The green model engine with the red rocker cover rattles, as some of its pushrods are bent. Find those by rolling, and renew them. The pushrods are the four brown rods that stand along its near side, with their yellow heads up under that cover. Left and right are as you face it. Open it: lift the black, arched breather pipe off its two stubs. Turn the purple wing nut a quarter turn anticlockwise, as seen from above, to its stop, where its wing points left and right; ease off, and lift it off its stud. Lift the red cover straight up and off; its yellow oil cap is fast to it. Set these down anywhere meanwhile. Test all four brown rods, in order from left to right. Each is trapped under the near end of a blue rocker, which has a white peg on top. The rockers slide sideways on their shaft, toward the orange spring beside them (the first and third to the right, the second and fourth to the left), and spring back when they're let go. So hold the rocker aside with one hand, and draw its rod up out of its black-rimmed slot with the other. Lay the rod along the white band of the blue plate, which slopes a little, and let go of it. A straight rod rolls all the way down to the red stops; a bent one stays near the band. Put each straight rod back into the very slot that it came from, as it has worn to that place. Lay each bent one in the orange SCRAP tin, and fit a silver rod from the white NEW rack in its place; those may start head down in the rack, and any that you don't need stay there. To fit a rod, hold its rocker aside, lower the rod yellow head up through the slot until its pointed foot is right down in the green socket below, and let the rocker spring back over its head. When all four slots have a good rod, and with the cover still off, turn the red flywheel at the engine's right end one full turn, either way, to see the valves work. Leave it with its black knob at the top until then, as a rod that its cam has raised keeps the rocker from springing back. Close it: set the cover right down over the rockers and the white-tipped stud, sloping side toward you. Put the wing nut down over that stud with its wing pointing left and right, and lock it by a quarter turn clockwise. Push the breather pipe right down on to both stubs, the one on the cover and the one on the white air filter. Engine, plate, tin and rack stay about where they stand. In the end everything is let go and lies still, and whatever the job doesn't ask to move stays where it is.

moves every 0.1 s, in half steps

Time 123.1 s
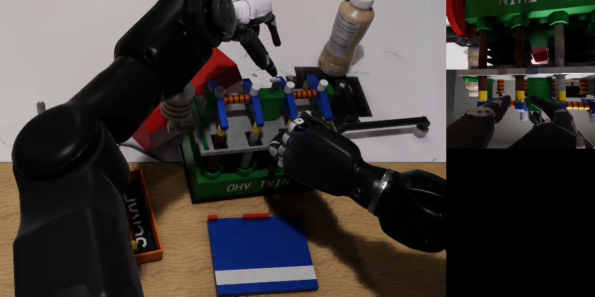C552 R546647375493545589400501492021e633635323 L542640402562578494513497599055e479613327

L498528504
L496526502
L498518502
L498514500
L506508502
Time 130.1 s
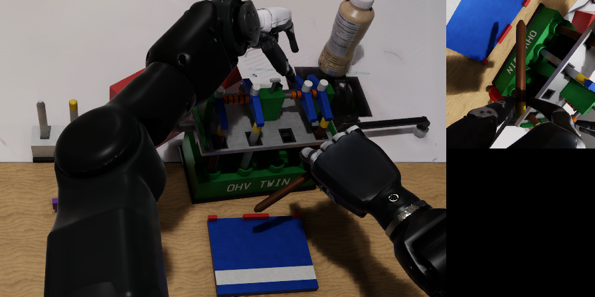C552 R554652361482583553433450555011e619664302 L550644404562578494512498599055e488614328

R501558458470518526492
R499556458472518526492
R503550462472520526492e443552409
R503550462472520524492e431548403
R497550458470520526492
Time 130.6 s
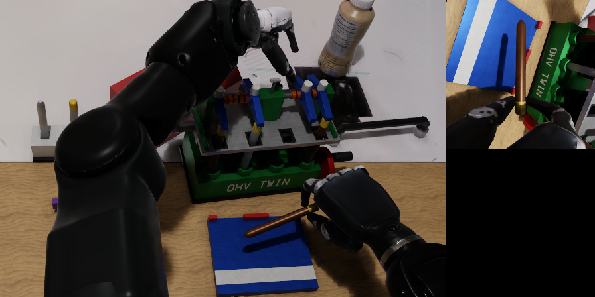C552 R556665353471588538454453575011e607676283 L550644404562578494512498599055e488614328

R497550458470518526492
R501546462472520524492e436520415
R503544464472520522492e426516414
R495546462470520526492
R497542466472520524492
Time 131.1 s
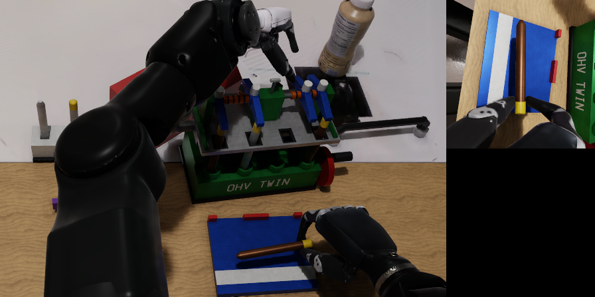C552 R556676344459588524477465591011e594680267 L550644404562578494512498599055e488614328

R500542468472520522492e434496437
R500542478483512515492e448496442
R493546485491504507492
R497538492
R504530494
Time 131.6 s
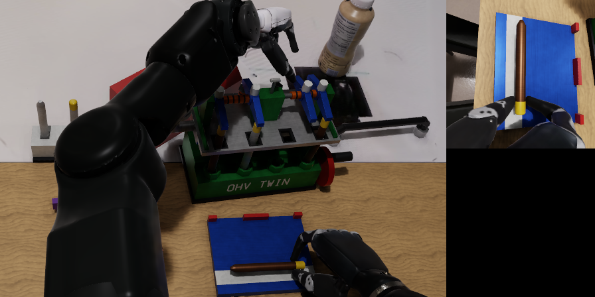C552 R555685341453586519487472595011e587679257 L550644404562578494512498599055e488614328

R504518496
R504514498
R502504500500500500525
R502498500500500500525
R500488498500500500516
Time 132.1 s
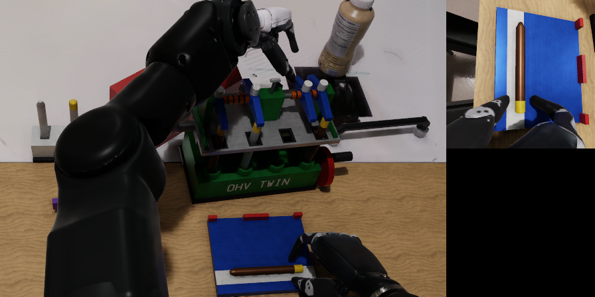C552 R556687340453586518487473595025e587679256 L550644404562578494512498599055e488614328

R496480498500500500505
R496468500e477496514
R498458502
R498470502
R498484504
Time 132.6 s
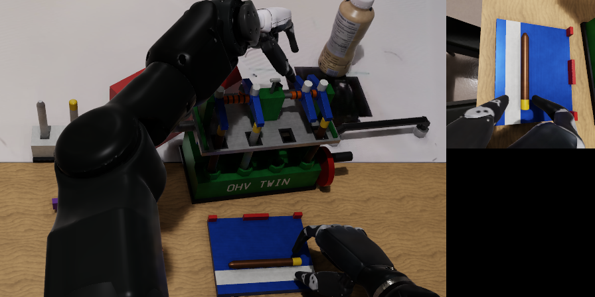C552 R556681340453586518487473595026e585679259 L550644404562578494512498599055e488614328

hold
hold
hold
hold
hold
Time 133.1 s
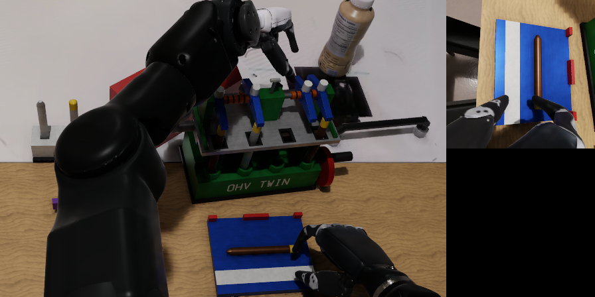C552 R556680340453586518487473595026e584679259 L550644404562578494512498599055e488614328

hold
hold
hold
hold
hold
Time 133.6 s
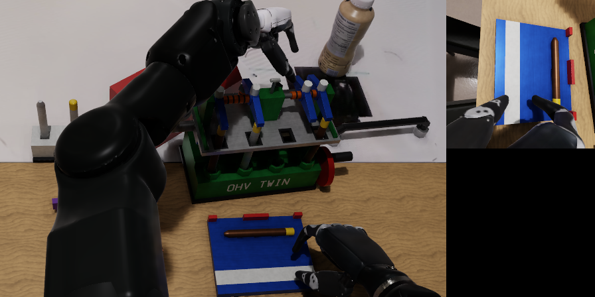C552 R556680340453586518487473595027e584679259 L550644404562578494512498599055e488614328

hold
hold
hold
hold
hold
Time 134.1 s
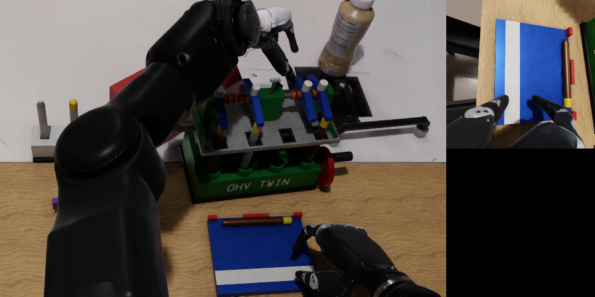C552 R556680340453586518487473595027e585679260 L550644404562578494512498599056e488614328

hold
R506502529500496500496
R510504559502492500500
R516504579504492500500
R515500561504494498500
R496504558494502496500
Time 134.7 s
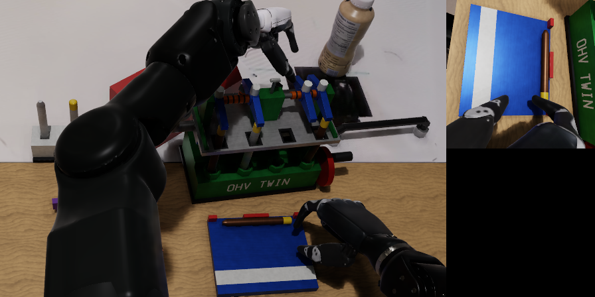C552 R557682352452586516483473595027e589678271 L550644404562578494512498599056e488614328

R473508562486506495500
R459504561484508497500
R469508538492504499500
R483518513
R496526500e491502487
